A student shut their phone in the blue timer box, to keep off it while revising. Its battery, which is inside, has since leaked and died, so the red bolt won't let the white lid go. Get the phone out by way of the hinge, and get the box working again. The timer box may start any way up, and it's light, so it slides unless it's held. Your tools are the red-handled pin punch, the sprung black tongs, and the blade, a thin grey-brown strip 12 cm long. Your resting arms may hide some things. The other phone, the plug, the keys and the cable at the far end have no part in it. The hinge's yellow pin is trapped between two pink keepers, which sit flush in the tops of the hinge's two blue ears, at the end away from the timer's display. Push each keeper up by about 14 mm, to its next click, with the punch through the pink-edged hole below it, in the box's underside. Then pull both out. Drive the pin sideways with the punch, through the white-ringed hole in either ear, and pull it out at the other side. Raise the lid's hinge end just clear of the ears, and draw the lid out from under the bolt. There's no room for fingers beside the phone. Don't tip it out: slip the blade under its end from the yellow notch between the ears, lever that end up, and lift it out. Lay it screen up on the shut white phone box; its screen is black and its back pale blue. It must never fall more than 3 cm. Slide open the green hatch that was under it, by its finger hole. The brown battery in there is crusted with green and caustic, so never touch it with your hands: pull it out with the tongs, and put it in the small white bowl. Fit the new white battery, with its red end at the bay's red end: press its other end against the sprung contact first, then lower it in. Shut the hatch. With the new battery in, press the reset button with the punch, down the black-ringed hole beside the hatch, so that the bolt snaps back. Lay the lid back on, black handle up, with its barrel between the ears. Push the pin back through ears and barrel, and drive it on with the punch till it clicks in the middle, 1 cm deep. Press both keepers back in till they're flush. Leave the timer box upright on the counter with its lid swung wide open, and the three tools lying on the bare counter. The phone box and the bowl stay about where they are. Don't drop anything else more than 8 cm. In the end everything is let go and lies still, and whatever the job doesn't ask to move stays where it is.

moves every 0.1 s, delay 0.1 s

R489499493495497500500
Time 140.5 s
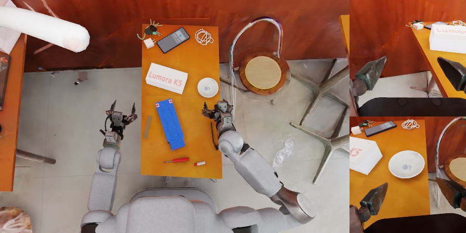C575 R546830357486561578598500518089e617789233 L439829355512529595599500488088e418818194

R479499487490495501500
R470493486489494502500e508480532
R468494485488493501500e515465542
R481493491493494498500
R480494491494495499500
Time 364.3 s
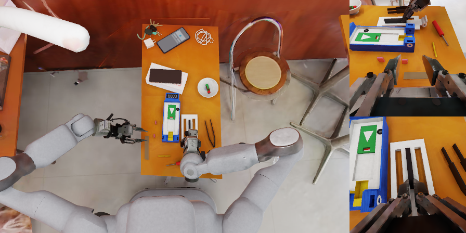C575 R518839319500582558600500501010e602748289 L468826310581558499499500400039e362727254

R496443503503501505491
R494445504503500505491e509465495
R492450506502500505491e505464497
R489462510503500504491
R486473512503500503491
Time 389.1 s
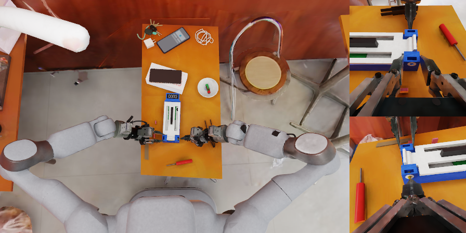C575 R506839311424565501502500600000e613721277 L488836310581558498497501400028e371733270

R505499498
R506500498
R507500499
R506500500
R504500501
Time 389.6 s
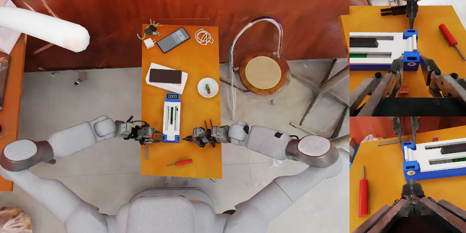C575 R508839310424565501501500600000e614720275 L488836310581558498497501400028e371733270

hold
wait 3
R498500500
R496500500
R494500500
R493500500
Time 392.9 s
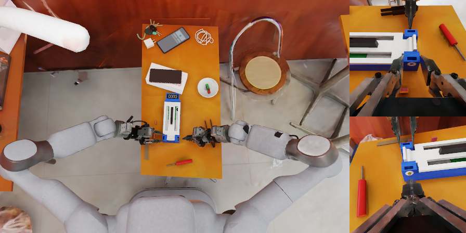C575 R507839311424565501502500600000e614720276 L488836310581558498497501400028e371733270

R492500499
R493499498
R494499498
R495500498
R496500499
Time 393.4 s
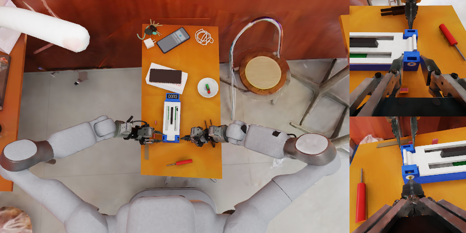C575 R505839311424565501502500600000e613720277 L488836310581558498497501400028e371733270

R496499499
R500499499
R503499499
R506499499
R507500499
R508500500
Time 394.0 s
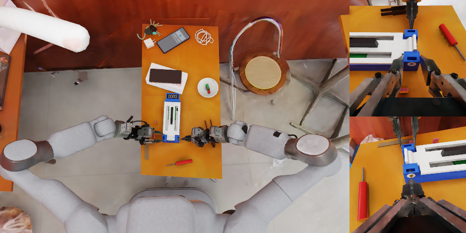C575 R507839310424565501501500600000e614720276 L488836310581558498497501400028e371733270

R507500500
R504500501
hold
hold
hold
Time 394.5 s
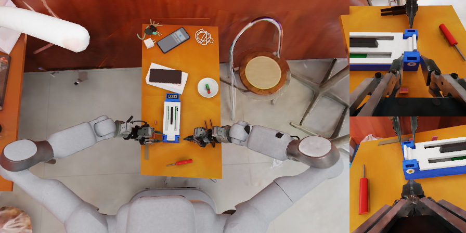C575 R509839310424565501501500600000e616720274 L488836310581558498497501400028e371733270

R504499491500499500514
R509497482500497499506
R507495470500494499519
R504494466500492499515
R501496476499494500512
R500496480500495499515
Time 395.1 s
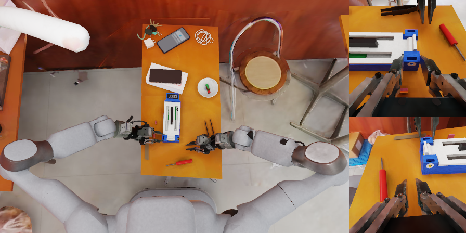C575 R512838299425566495492500600018e619719269 L488836310581558498497501400028e371733270

R499497478500494499512e507501490
R498496477499495500508e507502490
R498496483500496500500
R499497487500497500500
R498500489500498500500
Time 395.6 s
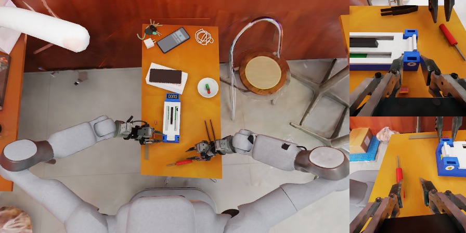C575 R513836290427567488483499599031e621718266 L488836310581558498497501400028e371733270

R498502490
R497501490499498500500
R498502490
R498502490500498499500
R497502490
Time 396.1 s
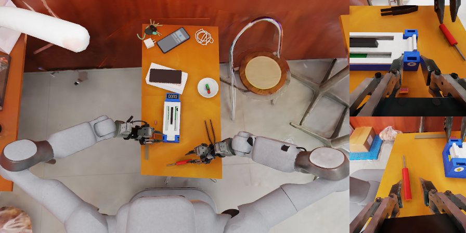C575 R512837286427567486481500598031e621718266 L488836310581558498497501400028e371733270

R497501493500498500500
R498501496
R499500498
hold
hold
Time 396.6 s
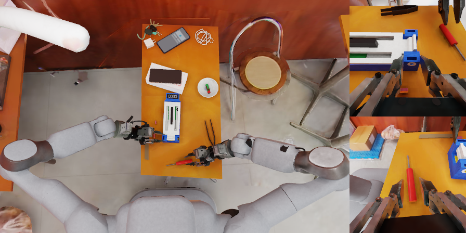C575 R512837284428567485479500598031e620719267 L488836310581558498497501400028e371733270

hold
R495507499
R492513497
R494512495
R494510497
R494509499
R494508498
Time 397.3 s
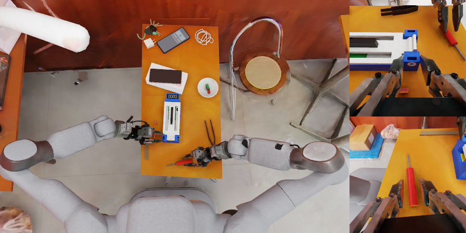C575 R509842283428567485479499598031e618721271 L488836310581558498497501400028e371733270

R495507498
R495506499
R496506499
R496505499
R497504499
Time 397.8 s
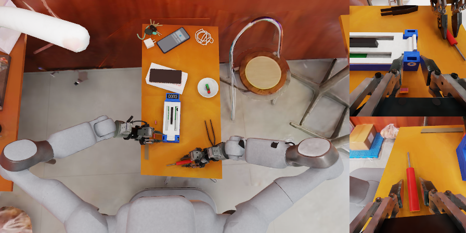C575 R507845283428567485479500598031e616723274 L488836310581558498497501400028e371733270

R498502500
R499501500500500500469
R499501501500500500469
R499500500500500500479
R499500500500500500485
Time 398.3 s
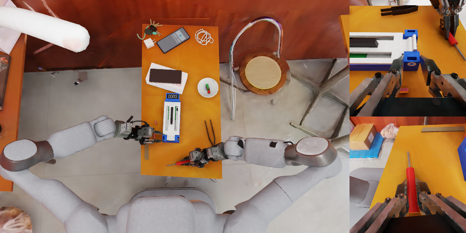C575 R506846282428567485479500598015e615723275 L488836310581558498497501400028e371733270

R499500500500500500485
R499500500500500500485
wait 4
R502492503
R505485505499501500490
R514484515497504500490
R521488522494506500490
R519494523496506499490
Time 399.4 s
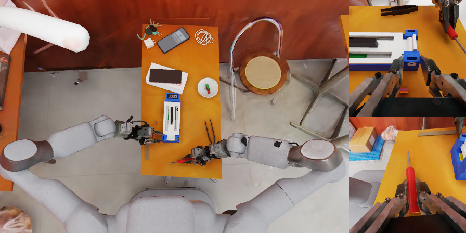C575 R511840287427566484483506598016e618721271 L488836310581558498497501400028e371733270

R520497524497506499490
R524498524495506499490e507503489
R528499530495507499490e507504490
R524499530495508500490
R521500526495507500490
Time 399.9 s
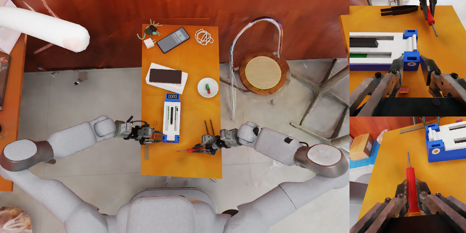C575 R521839300426566486494515599016e620720268 L488836310581558498497501400028e371733270

R518501520496505499490
R515501517497504499490
R508500510
R504500509
R502500509499501500490
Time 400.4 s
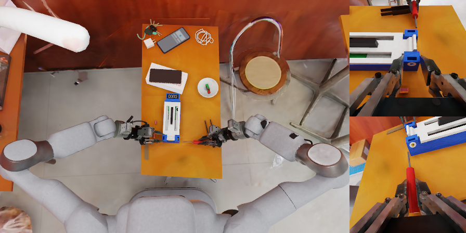C575 R527839307426566487500519598016e620721268 L488836310581558498497501400028e371733270

R501500510
R498501505
R495500502
R493500500
R492500500
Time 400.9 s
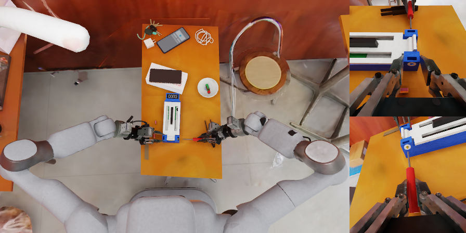C575 R525839310426566488501520598016e618721270 L488836310581558498497501400028e371733270

R493500498
R496499498
R499499498
hold
hold
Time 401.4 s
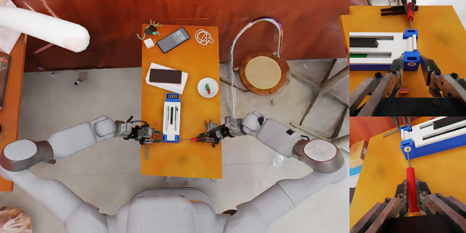C575 R524839310426566487501520598016e618721271 L488836310581558498497501400028e371733270

hold
R497499499
R496499500
R496499500
R497500500
R498500500
R498500500
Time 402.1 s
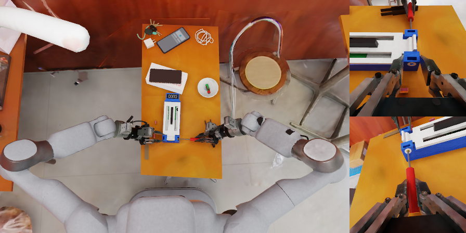C575 R522839310426566487501520598016e617721272 L488836310581558498497501400028e371733270

R498500500
R497500500
R497500500
R497499499
R497499499
R497499499
R496499500
R495499500
R496500500
R497500499
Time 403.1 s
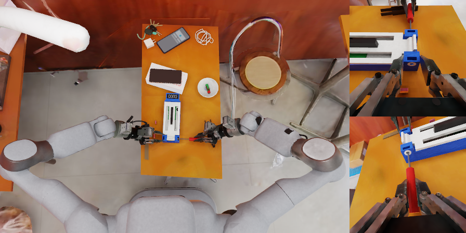C575 R521839310426566487501520598016e617721272 L488836310581558498497501400028e371733270

R498500499
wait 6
R499499500
R498499500
R498500500
R498500500
R498500501
R498500501
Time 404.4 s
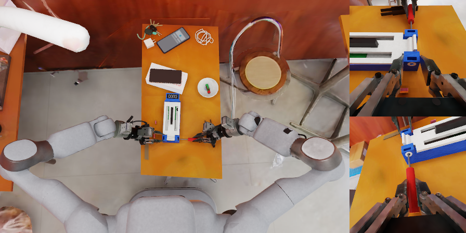C575 R520839309426566487501520598016e616721273 L488836310581558498497501400028e371733270

hold
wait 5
R505500500
R508500500
R510500500
R507500500
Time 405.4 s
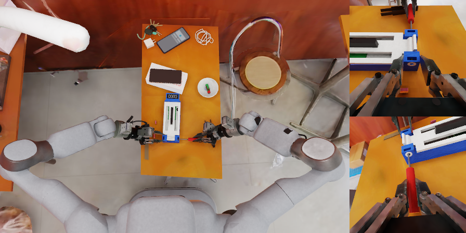C575 R521839309426566487501520598016e617721273 L488836310581558498497501400028e371733270

R507500500
R509500500
R510501500
R509501501
R506500501
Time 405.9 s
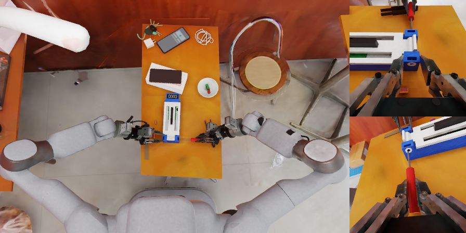C575 R524839309426565487501520598016e618721271 L488836310581558498497501400028e371733270

R503500501
R502500500
R502501500
R502501500
R502500500
R502500500
R502501500
R502501500
R502501500
R502501500
R502501500
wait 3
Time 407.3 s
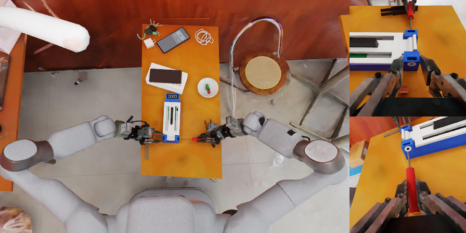C575 R525839309426566487501520598016e619720270 L488836310581558498497501400028e371733270

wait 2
R503492500 L500500500500500500514
R507484500501498500490 L500500500500500500512
R498483493503497500490 L500500500500500500510
R488487486505496500490
R479494475505495501490
R475499472505494501490
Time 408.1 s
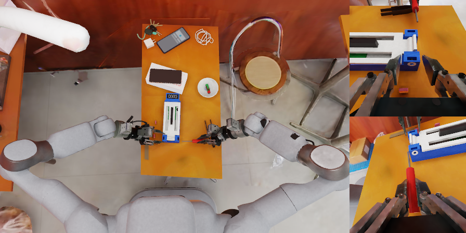C575 R523834305427567488496514599016e621719266 L488836310581558498497501400039e371733270

R473501468504494501490
R482500480502496501490e503505498
R483503478502496501490e502507500
R479507477505495501490
R475506471504494501490
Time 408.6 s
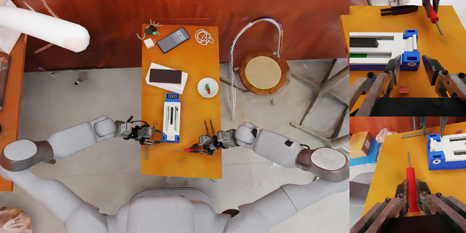C575 R515836295427567487488507599016e621720265 L488836310581558498497501400039e371733270

R482503480502496501490
R487505485502496501490
R489509488503497500490
R488509487502497500490
R492505491
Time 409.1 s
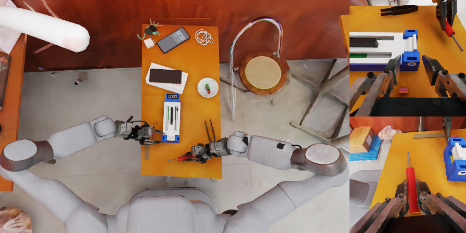C575 R508840287428568486482501598016e619722269 L488836310581558498497501400039e371733270

R495505495e499507503
R497506498e499508503
R498508499
R499508501501499501490
R498507500
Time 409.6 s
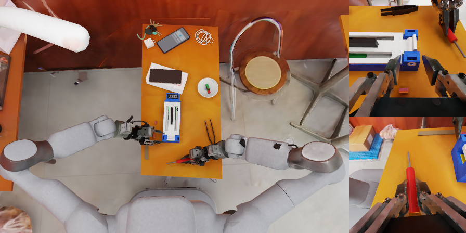C575 R507843284428567485480501598016e618724271 L488836310581558498497501400039e371733270

R498506501
R498504500
R498503501
R499501501500500500517
R499500501501500500517
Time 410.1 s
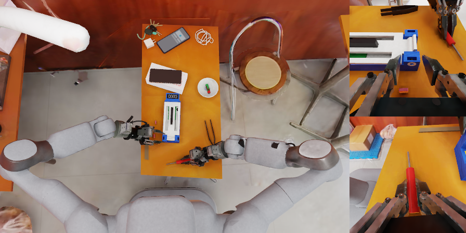C575 R507846284427567485480500598017e617726273 L488836310581558498497501400039e371733270

R499499501501500500514
R498499501500500500505
R498499500
hold
hold
